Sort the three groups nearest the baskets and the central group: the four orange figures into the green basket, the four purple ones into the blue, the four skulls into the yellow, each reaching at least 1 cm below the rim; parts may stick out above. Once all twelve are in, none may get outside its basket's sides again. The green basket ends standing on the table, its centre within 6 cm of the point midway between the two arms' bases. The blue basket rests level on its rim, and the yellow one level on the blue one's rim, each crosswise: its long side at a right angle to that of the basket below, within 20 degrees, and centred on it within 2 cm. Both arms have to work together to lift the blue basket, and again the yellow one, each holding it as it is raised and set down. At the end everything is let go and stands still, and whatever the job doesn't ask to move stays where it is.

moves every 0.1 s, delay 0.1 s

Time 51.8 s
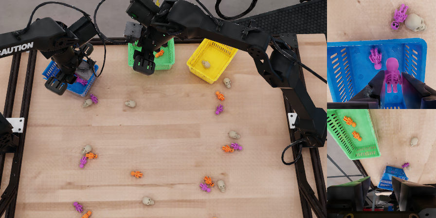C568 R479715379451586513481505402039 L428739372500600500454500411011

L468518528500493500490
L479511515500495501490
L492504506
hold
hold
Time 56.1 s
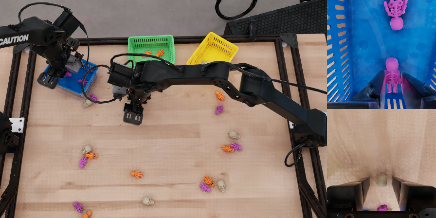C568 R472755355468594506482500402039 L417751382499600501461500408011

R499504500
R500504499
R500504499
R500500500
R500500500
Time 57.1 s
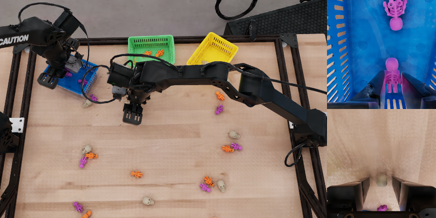C568 R471755355467594506482500402033 L417751381499600501461500408014

R500501500500500500473 L500500500500500500522
R500501501500500500482 L501500500500500500505
R501501500500500500482
R501501500500500500482
hold
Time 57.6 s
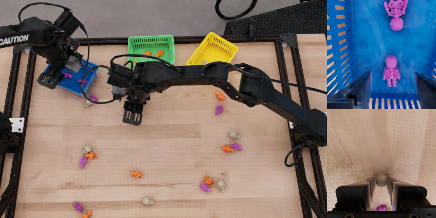C568 R471755354466594506483500402019 L417751382499600501461500408038

R507491502 L502489496
R514482504 L504478493
R526472509 L509470487500497500500
R532462513 L512468481500494500500
R539463516 L517468475500493499500
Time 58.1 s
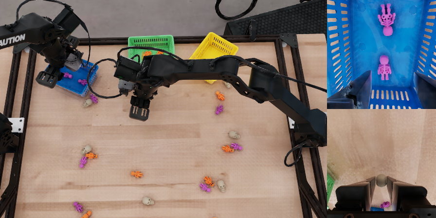C568 R478748357467594506482500402019 L419742378499600501463500407038

R540464517 L519468472499492499500
R541466518501500500490 L521468469499492499500
R541466519 L522468467499492500500
R542466519 L524468464500493500500
R542466519 L525467463500492499500
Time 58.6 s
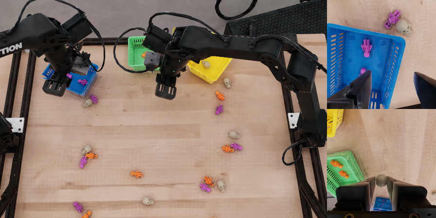C568 R499731367468594506482500402019 L430726363499600500476500403038

R525478511 L515480477500495499500
R508493503 L505493493
R498499499
hold
R499498500
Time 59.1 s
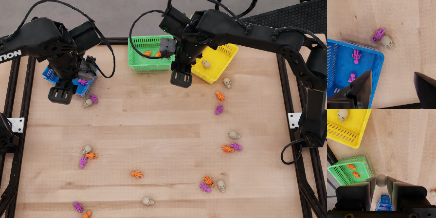C568 R507724371467594506483500402019 L435719356500600501482501402038

R499498499
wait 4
R510507509499505497490
R537528531495517490490
R569549549492530482490
R591560551489537478490
R589553537489535480490
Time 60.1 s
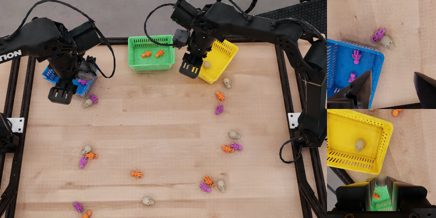C568 R525736384484599506456498410019 L435719356500600501481501402038

R563534519493524487490
R527515505497510494490
R505503501
hold
hold
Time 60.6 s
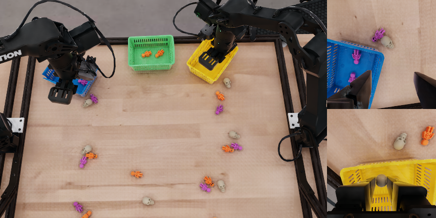C568 R546747391501600500433501426019 L435719356500600501482501402038

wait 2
L504502498
L518505492
L536510483
L551517469
L560523455
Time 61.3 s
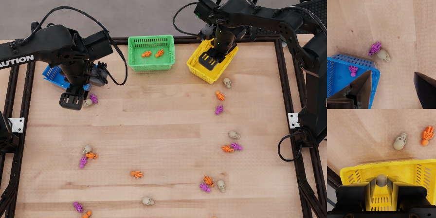C568 R545747391501600500433501426019 L444723351499600501481500402038

L562528440499500499500
L558533427
L549536419
L538537417
L525533424499500499500
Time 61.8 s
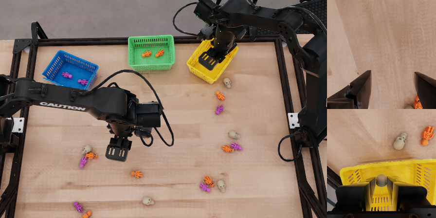C568 R545747391501600500433501426019 L472739317499600500481500402038

L515526439
L507517463
L503506485
L502500497
hold
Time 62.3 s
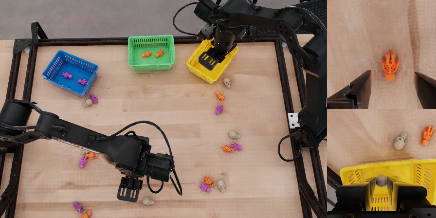C568 R546747391501600500433501426019 L477749297500600500481500402038

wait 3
R500502500 L500502499
R500503500 L500504500
R500504500 L500506501
R500504500 L500506501
R500504499 L500505500
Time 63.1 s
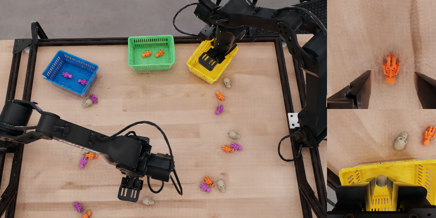C568 R546748391501600500433501426019 L477750297500600500482500402038

R500504500 L499505501
R500504500 L500505500
R500504500 L500505501
R500502499 L500503500
L500503500
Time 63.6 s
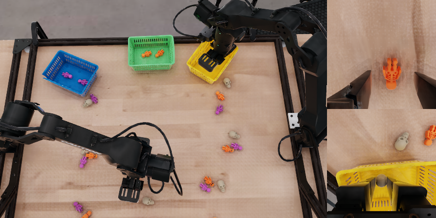C568 R546750391501600500433501426019 L477752297500600500482500402038

L500505501
L500505501
L500504500
L500503500
hold
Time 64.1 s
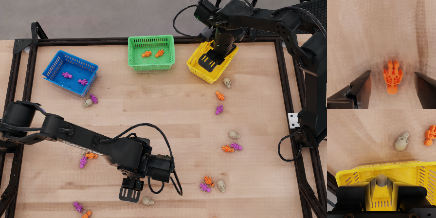C568 R546750391501600500433501426019 L477754297500600500482500402038

hold
hold
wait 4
R501501500500500500520 L500500500500500500462
R500500500500500500520 L500499500500500500462
R500500500500500500517 L500500500500500500474
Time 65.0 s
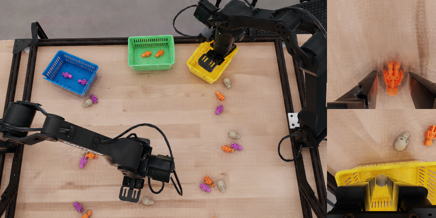C568 R546750391501600500433501426027 L477755297500600500482500402019

L499500500500500501489
L500500500500500500489
L500500500500500500489
hold
R501489497 L501487502
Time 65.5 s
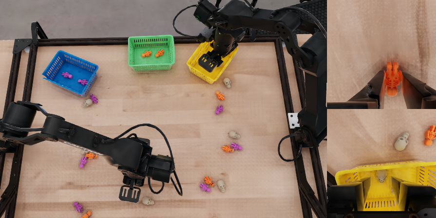C568 R546750391501600500433501426037 L477755297500600500482500402012

R500478493 L500476503
R500473489500504501500 L501467509503500495490
R499476485500507501500 L502465515506499490490
R499478482500509500500 L504467522508499487490
R499478478499509500500 L503470525509500488490
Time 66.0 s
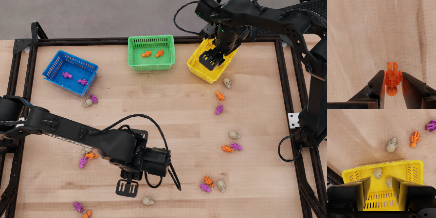C568 R545740386501600500429501430037 L478742301508600506482507402012

R499478474499509500500 L504473529509500488490
R499478472500509501500 L505474531509500488490
R499487483500505501500 L502486519505500493490
R500496494 L500495506
hold
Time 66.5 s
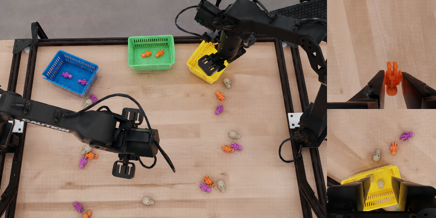C568 R545731376501600500420500440037 L480730313525595518484522404012

hold
hold
hold
L504500505
L513501519
L525501541
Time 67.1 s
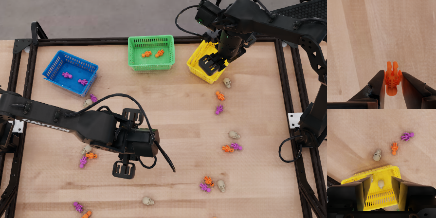C568 R545731376501600500421500439037 L481731314525595517484522404012

L532503562
L535504581
L531505597500500498490
L521507608501500498490
L509509613502500498490
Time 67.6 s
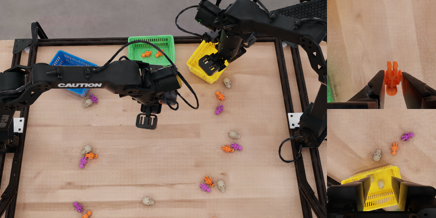C568 R545731376501600500421500439037 L496733352526595517485521403012

L499509608503500498490
L490510594504501498490
L487508572503501498490
L490505544
L496502517
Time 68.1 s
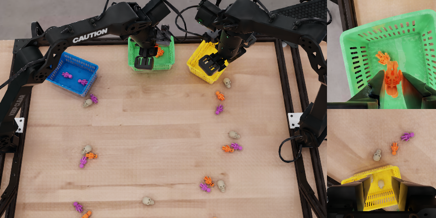C568 R545731376501600500421500439037 L492738398529593521486526404012

hold
hold
hold
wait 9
R498504496
R496515485
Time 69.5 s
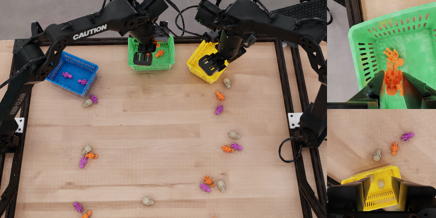C568 R545731376501600500421500439037 L492738400529593520485525404012

R495526472
R498533465
R500530466
R501520477
R501508490
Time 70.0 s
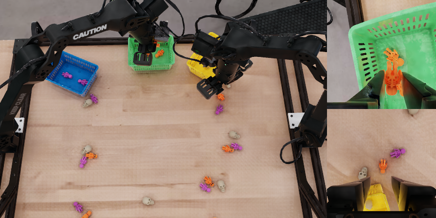C568 R544744362501600500421501439037 L492738400529593520485526404012

hold
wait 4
R500501500 L500502500
R500502500 L501504500
R500503500 L501505500
R500503500 L500505501
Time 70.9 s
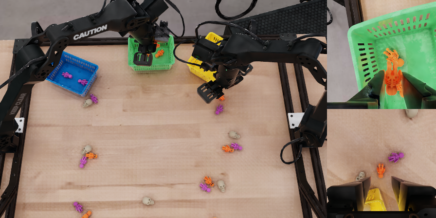C568 R545745360501600500421500439037 L492739400529593520485525404012

R500503500 L500505500500500501490
R501504500 L500504501
R500503501 L499504501
R501503500 L500504500
R500504500 L500505501499500501490
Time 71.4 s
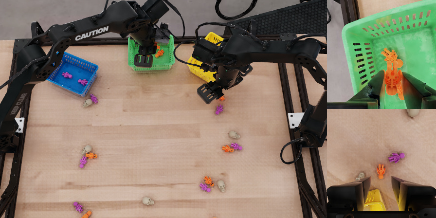C568 R545746360500600500420500439037 L492741400528594520485525404012

R499504500 L500504501
R500504500 L500505501
R500503500 L500504500
R500503500 L500504501
R500503500 L500505500499500501490
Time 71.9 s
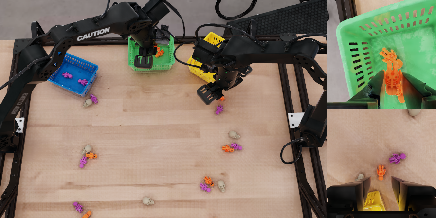C568 R545748360500600500420500439037 L492744400528594519485524404012

R500503500 L500505500
R500503500 L500504501
R500504500 L499505501
R500504499 L500505500
R500503499 L500505500500499501490
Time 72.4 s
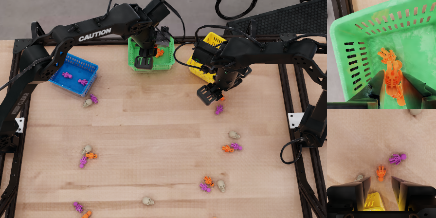C568 R545749360500600500420500439037 L492746400527594519485523404012

R501504500 L500505500
R500504500 L500504500
R499504500 L500505500499500501490
R500504500 L501504501
R501503500 L500504501
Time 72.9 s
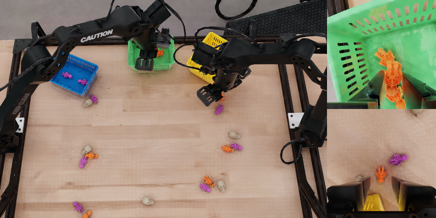C568 R545751360500600500421500439037 L492748400526595518484523404012

R500503500
R500505500
R500505500
R500505500
R500504500
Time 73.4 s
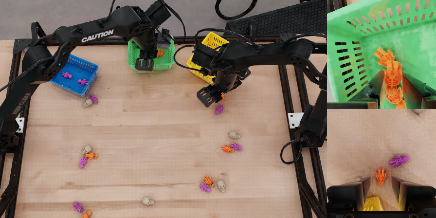C568 R545753360500600500421500439037 L492749400525595518484522404012

R501505500
R500505500
R500504501
R500504500
R500504500
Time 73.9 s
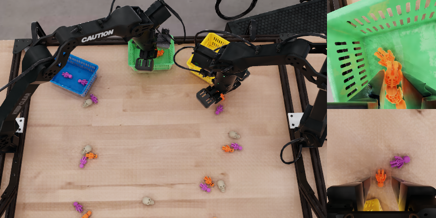C568 R545755360500600500421500439037 L492749400525595518484522404012

R500504500
R500504500
R500504500
R500500500
L500500500
